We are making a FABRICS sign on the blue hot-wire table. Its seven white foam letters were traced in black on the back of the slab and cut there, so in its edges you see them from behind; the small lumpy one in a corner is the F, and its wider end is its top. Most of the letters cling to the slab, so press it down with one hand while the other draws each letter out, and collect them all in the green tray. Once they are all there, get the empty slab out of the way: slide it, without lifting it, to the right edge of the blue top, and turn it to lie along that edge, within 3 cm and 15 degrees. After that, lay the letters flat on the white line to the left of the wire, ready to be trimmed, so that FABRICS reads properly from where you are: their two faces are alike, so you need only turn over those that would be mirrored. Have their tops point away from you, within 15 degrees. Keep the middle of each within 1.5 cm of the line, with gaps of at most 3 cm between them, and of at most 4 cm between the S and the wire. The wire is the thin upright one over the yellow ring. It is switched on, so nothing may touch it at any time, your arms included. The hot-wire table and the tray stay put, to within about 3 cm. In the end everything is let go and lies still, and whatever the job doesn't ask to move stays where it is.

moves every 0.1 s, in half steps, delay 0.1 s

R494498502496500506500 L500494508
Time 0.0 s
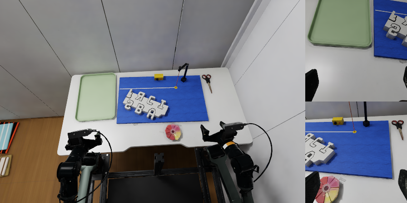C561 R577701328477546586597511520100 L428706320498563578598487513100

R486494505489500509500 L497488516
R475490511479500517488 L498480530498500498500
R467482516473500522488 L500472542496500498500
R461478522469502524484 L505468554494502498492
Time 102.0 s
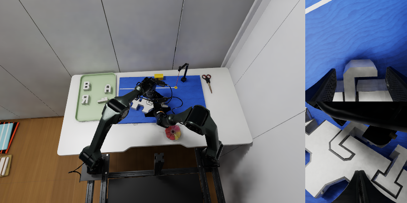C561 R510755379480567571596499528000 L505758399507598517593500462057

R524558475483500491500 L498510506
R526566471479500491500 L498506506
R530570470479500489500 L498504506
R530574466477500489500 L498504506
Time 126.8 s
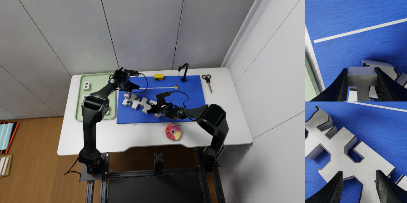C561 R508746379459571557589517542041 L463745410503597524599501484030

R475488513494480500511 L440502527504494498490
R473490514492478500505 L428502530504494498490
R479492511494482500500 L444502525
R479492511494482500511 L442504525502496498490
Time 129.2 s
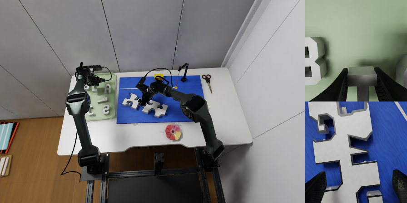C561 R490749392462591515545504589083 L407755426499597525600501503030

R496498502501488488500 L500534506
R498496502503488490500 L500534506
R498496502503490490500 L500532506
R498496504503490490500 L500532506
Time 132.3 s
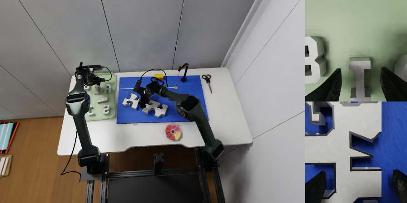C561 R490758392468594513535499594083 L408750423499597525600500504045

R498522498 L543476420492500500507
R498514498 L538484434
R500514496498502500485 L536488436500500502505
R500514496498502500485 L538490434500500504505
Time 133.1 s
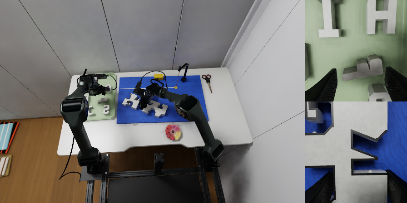C561 R490760391467593514536499593061 L421748398500598519600499505056

R562506496498506498500 L536508440498500502500
R584506495498508498500 L534512440
R580508495498508496500 L525512451
R584508495498508496500 L520512461500502502500
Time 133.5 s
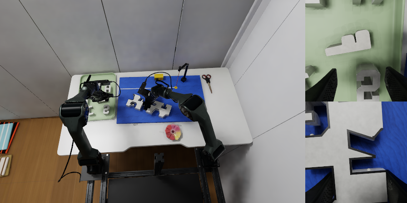C561 R499760390467593515541500591060 L426750388500599516600499506056

R589508491498510496500 L516512469
R581508493498508496500 L513510477
R585508491496508498500 L509504486
R591508491496508498500 L504498494
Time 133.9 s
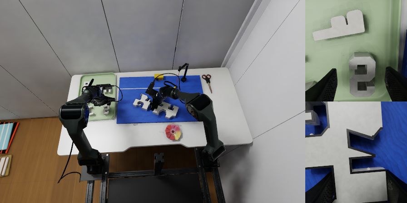C561 R510760389468593517545499589060 L428752384500599516600499506056

R579506491498508498500 L502496498
R583506491498508498500 L500496498
R587508489498508496500 L500496496
R579508489498506496500 L500496496
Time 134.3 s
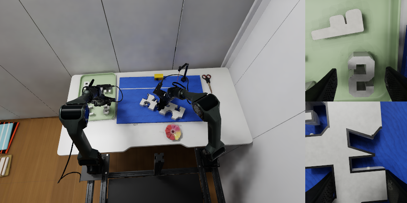C561 R522759389468593519549499587060 L428752384500599516600499506056

R583510489496510498500
R589510487496514498500
R579510489496512498500
R583510489496520498500
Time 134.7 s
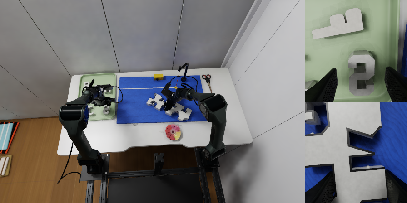C561 R534759388469593521556500583061 L428752384499599517600500505056

R589512489496526496500
R581510491496524498500
R585510491496528498500
R591508491498530498500
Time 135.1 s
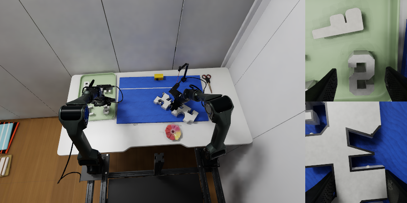C561 R545759387473593524566500575061 L428752384499599517600500505056

R581510491498528498500
R583510493496532498500
R586508495496538498500
R570508494496530498500
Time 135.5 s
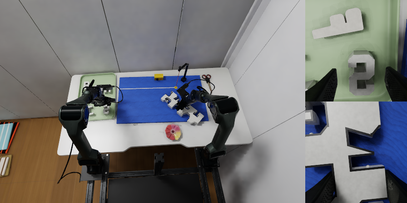C561 R557759387477593529579500562061 L428752384499599517600500505056

R570508498496534498500
R572508502498538498500
R582508505498548498500
R586508507498550498500
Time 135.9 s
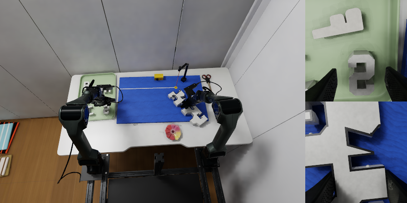C561 R567759389484593533590500544061 L428752384499599517600500505056

R583508511496552500500
R579506517496552500500
R570506530498552500500
R564504542498552500500
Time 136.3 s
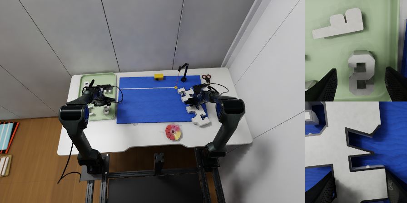C561 R579759392494593536599500517061 L428752384499599517600500505056

R551504553498542498500
R540504561498534498500
R525504544498520500500
R517504523498512500500
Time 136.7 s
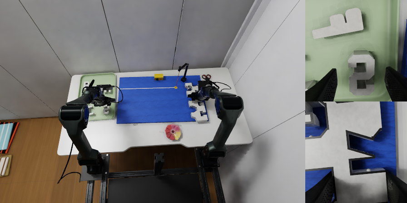C561 R584759401501593537600500497061 L428752384499599517600500505056

R512504505496506500504
R510504501496504500505
R508504498
R508500500
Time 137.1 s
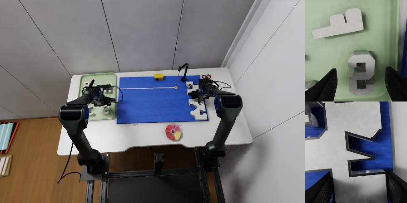C561 R585760402502593536600500496065 L428752384499599517600500505056

R504500500
R504500500
R504494500500500498515
R504488500500500498515
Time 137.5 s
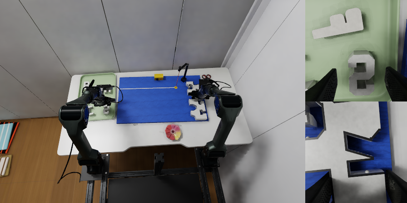C561 R586760402502594535600500495072 L428752384499599517600500505056

R502468500500500500507
R500454502
R498446502
R496452502
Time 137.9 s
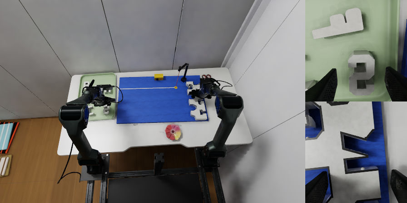C561 R586756402503594534600499494079 L428752384499599517600500505056

R496466500
R496472500
R494474502
R494472502
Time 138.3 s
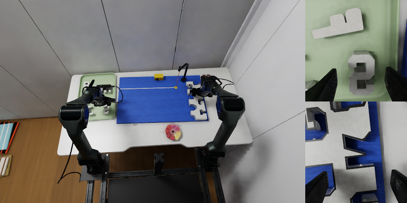C561 R587752401503594534600499494079 L428752384499599517600500505056

R494472504
R494472502
R494472502
R494478502
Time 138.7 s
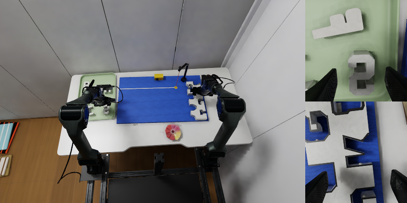C561 R587749402503594534600499493079 L428752384499599517600500505056

R494484504
R494488504
R494490502
R494490502
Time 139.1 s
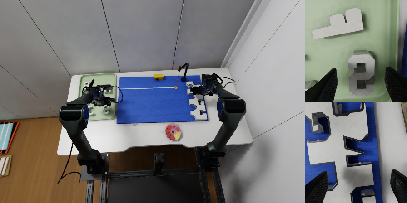C561 R587748402503594534600499494079 L428752384499599517600500505056

R494490502
R494492502
R496496500
hold
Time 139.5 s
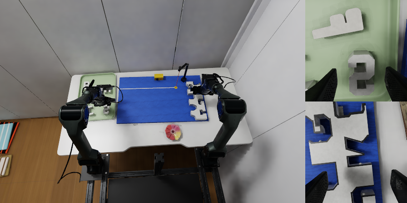C561 R586747402503594535600499494079 L428752384499599517600500505056

hold
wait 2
L502514502
L502530502
L502548504498500500500
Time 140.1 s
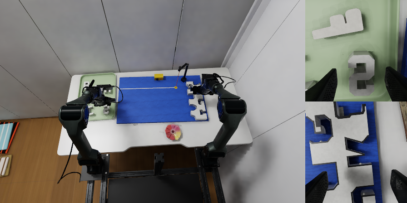C561 R586746402503594535600499494079 L429752385499598518600500505056

L502566502
L502560500
L502548498
L500528498
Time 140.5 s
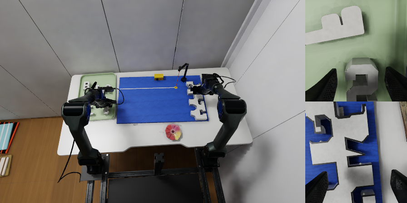C561 R586746402503594535600499494079 L429760385500599517600500505056

L500518498
L500512498498502502496
L500512498
L500512496
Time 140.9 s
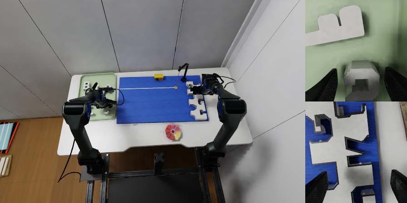C561 R586747402503594535600499494079 L429761385499598518600500504053

L500512496
L500508498
L500504498
L500502498500500500482
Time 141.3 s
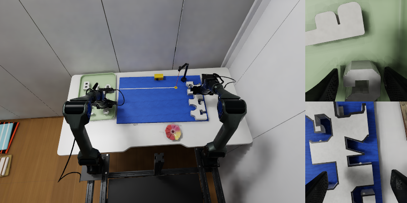C561 R586747402503594535600499494079 L429763385499599516600500504053

L500500500500500500482
L500500500500500500491
hold
hold
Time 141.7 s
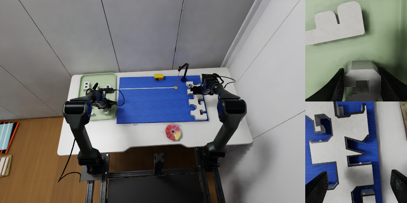C561 R586747402503594535600499494079 L429763385499599517600500504038

hold
L500498500500500500479
L500496500
L500472500
L498448498
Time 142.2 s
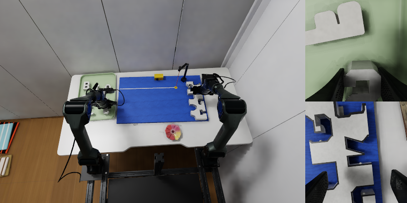C561 R586747402503594535600499494079 L429762385499599517600500504038

L500432498
L500426502
L500448504
L500468506
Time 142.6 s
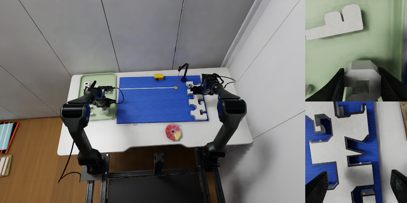C561 R586747402503594535600499494079 L429754384499599516600501504038

L500482504
L500484504
L500484504
L500484506
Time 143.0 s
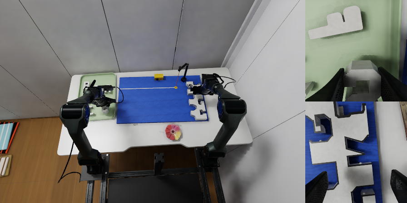C561 R586747402503594535600499494079 L429753384499599515600501504038

L500486506
L500492504
hold
hold
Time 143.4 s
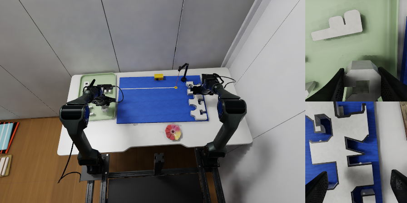C561 R586747402503594535600499494079 L429752385499599516600501504038

hold
R488496499502506506500 L508496502496494492490
R476490499501512514500 L516492505495490484490
R454482499503520524500 L529486510494482474490
R438476498504524532500 L539484510490476465490
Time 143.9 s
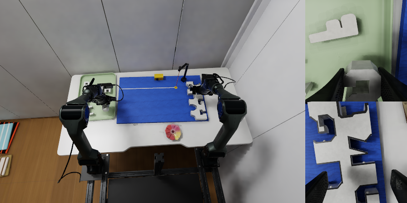C561 R583745402499593536599505490079 L431750386504599516600495507038

R424472495502526538500 L549482513488472461490
R418470493502524540500 L555484513486472461490
R442480493500516528500 L540494508488480473490
R440480490498514526500 L542492508488480473490
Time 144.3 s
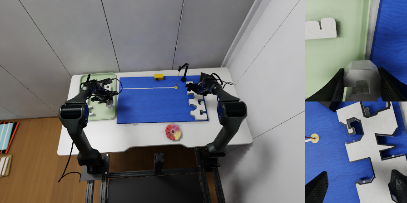C561 R571741402485591539594525477079 L439745389521597514595477520038

R432476492496514528500 L545490511488478469490
R442480493497512524500 L537492510490480473490
R434478492496514528495 L541490512490478471490
R428472494496514532495 L547486513488476469490
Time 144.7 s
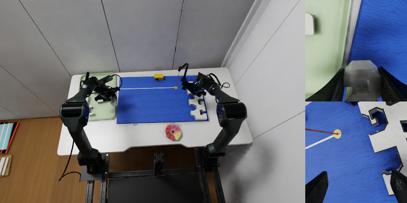C561 R563738401477589540589536471077 L445742391532594512589466530038

R442478495496512526500 L537490510490480473490
R436476494494512528500 L541488512488480471490
R428472494494512530500 L547486515488478469490
R440476494494510526500 L539490512488480473490
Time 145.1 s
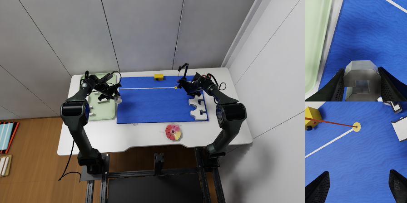C561 R552734400466585541580549464075 L451739393544589512580455540038

R436470496494510528500 L543488515488478471490
R428466496492512532500 L547486515488478469490
R440470498494510526500 L539490512490482473490
R434468498492510530495 L543486515488480471490
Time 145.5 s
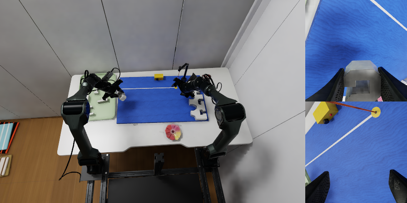C561 R542730399457581540569558457075 L458736396555582515568446550038

R426466498492510532495 L549484517488478467490
R440470498492508526500 L541488512488482473490
R434470496490508527500 L547486515488480471490
R426468498488510531500 L553482515488480467490
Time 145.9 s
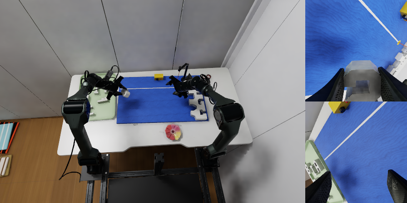C561 R532726399448575540558566452070 L463732399564575517554440559038

R440474498490508525500 L545488513490482473490
R432474496488508527500 L547486513488482471490
R426474498486508531500 L551486515486478469490
R440480500486506525500 L541494512488482473490
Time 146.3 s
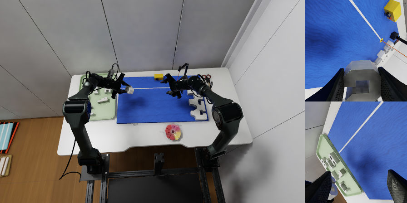C561 R522722398439569540545571446070 L471728401573565522539435565038

R434476498486506527500 L543492513488480471490
R428474498484508529500 L545492517486478469490
R442478499486506525500 L535498512487480475490
R438478498484506525500 L531498512488480473490
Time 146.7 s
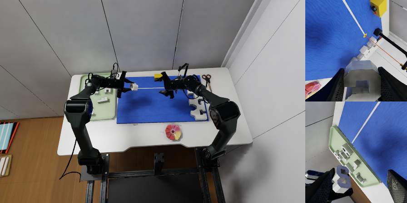C561 R512718397431562538532573439070 L478724404580555526522433571038

R442478499484506525500 L527500512488480473490
R444480501484506525500 L527500512487480475490
R450482499485506523500 L521504509489484479490
R456484499485506521500 L516508507491486483490
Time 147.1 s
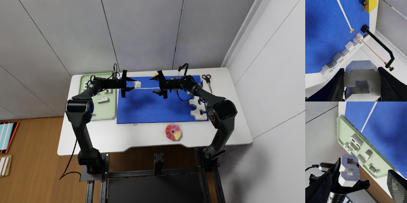C561 R504715397426556537520571433070 L482722405583545532507434575038

R464486500485506519500 L510510507493490488490
R470488500487506517500 L508512504493490490490
R474490500489504515500 L508514502494492492490
R474490498489504513500 L506516500494494494490
